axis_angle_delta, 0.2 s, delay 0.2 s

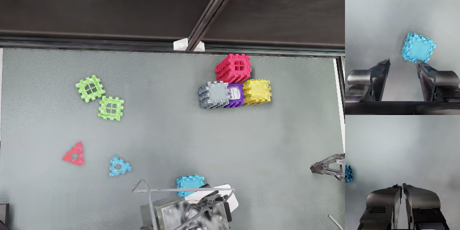R 130 -245 100, 8 42 -90, 0 -91 -42, 0. L 68 37 78, 0 -7 -100, 39 -92 6, 42. Camera 144 192 713, 16 -20 -96, -5 -98 20

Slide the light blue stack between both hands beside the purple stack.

right position: -2.4 8.8 -1.8; rotation: 0.87 0.15 0.48 4.9
left position: -0.8 1.6 -0.5; rotation: 0.03 -0.16 -0.99 51.3; gripper: 3.4
